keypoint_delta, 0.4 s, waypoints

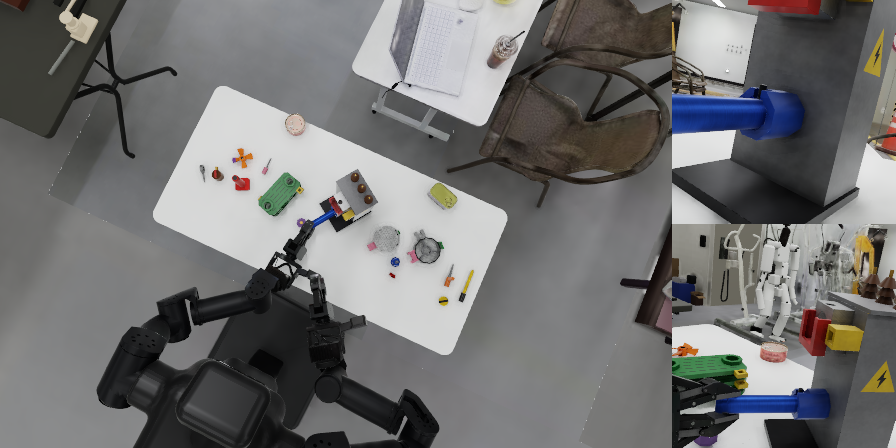R -56 1162 -58, -15 28 95, 22 95 -25, 49. L -88 1306 120, 51 11 85, 13 97 -21, 24. Camera 1383, 0 100 10, 100 0 0

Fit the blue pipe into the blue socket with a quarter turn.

R500500500500496501501504499 L508499506499488502503510497
